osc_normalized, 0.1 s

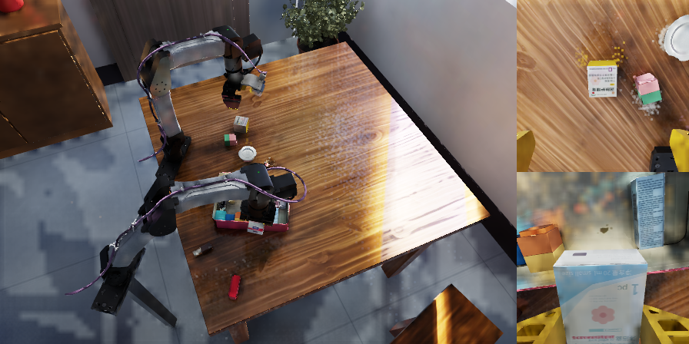R 375 18 98, -4 5 -100, 100 3 -4, 43. L 204 433 173, 9 0 -100, 0 -100 0, 93. Camera 495 -430 1084, -14 53 -84, 97 24 -1

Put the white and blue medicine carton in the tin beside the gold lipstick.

[-0.082, 0.143, 0.012, 0.004, 0.000, 0.055, 0.14, 0.000, 0.000, 0.000, 0.000, 0.000, 0.000, -0.99]
